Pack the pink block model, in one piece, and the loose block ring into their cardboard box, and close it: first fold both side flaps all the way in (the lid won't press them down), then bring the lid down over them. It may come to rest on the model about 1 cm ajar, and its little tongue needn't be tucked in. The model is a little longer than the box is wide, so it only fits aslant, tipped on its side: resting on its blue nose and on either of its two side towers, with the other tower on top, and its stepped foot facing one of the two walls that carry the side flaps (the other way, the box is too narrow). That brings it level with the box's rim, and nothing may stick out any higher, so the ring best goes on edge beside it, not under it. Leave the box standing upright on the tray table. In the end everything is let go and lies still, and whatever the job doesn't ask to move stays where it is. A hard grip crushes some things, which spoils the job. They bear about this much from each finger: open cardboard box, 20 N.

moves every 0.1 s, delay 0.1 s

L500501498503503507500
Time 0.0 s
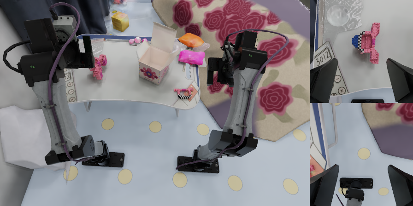C561 R568652357500588548600503495087 L433624367505555583600498496087

L500501496505506513500
L501499494509509520500
L501490493514511524500
L500485494516512526500
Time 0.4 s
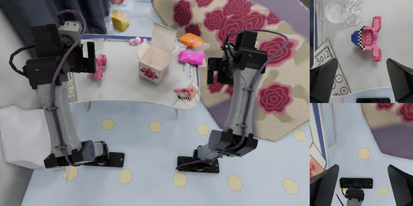C561 R568652357500588548600503495087 L434629365504556583599509489087

L498484497517512526500
L498486499516511527500
L499488500516511527500
L500486499516511527500
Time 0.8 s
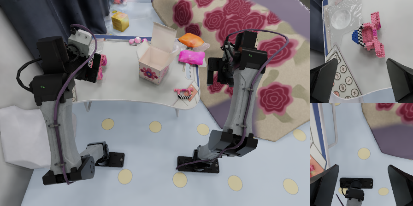C561 R568652357500588548600503495087 L435630362504547588592532478087

L498484499517511527500
L499483498517510527500
L500484499517510527500
L502484499517511527500
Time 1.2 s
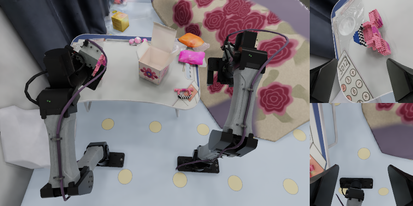C561 R568652357500588548600503495087 L435631361505540592582551474087

L501484498517510527500
L502484498517510527500
L504484498518510527500
L504484498518509526500
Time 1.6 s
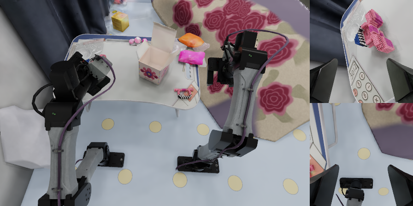C561 R568652357500588548600503495087 L437633360508531595564571472087

L505484497518509526500
L505483497518509526500
L506483496518509527500
L507485497518509527500
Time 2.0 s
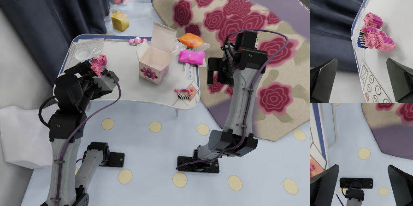C561 R568652357500588548600503495087 L438635358512520597541588477087

L509485496518509526500
L509485495518508525500
L511485495518508525500
L509490497515507521500
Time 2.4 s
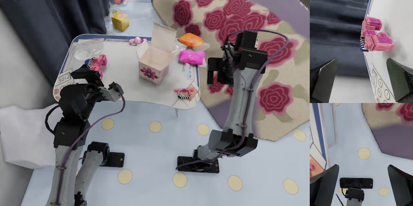C561 R568652357500588548600503495087 L441637357518513597520596483087

L506493499512505517500
L503492500509503512500
L502492500507502508500
L502491500506502505500
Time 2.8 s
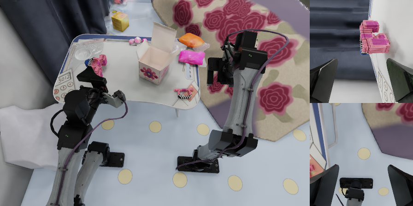C561 R568652357500588548600503495087 L442640358520511597505599487087

L502494500505501503500
L502495500505501502500
L502496501504501502500
L502496501504501502500
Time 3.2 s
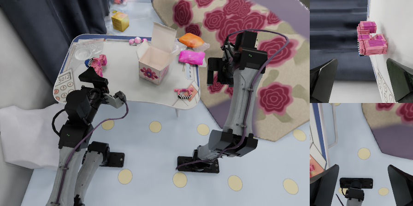C561 R568652357500588548600503495087 L442642359520513597502599486087

L502493500504501501500
L502492500505501501500
L502490499505502501500
L502490499505502501500
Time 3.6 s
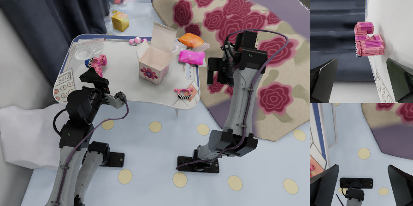C561 R568652357500588548600503495087 L443643359521514597502599486087

L502489499505501501500
L503489499505502501500
L501490498504501501500
L501492498503501501500
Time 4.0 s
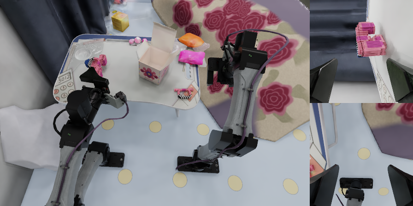C561 R568652357500588548600503495087 L443642359521512597501599488087

L501495498
L501496499
L501497499
L501498499
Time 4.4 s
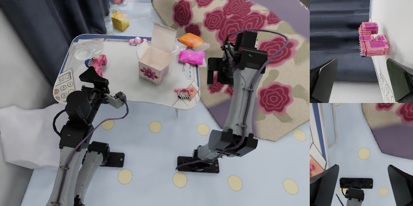C561 R568652357500588548600503495087 L443641359521510597501599489087

L501499499
hold
hold
hold
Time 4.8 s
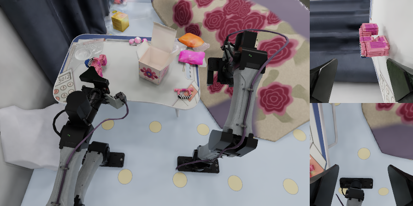C561 R568652357500588548600503495087 L443641359522510597501599490087

L501504505498500500500
L502508511495500500500
L503511517493500501500
L503512521491499501500
L502506515494499501500
L502498512497499500500
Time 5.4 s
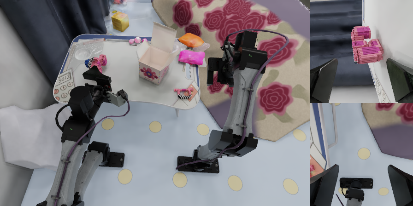C561 R568652357500588548600503495087 L444645364522519596499598481087

L500497510498499500500
L500497512497498500500
L500497511498498500500
L500496510498498500500
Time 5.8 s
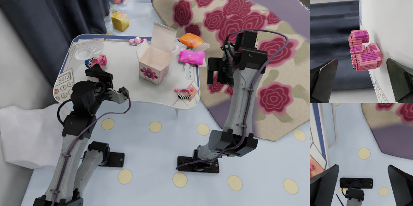C561 R568652357500588548600503495087 L445646366523522595498598478087

L499496509
L499497510498498500500
L499498511497498500500
L499496508
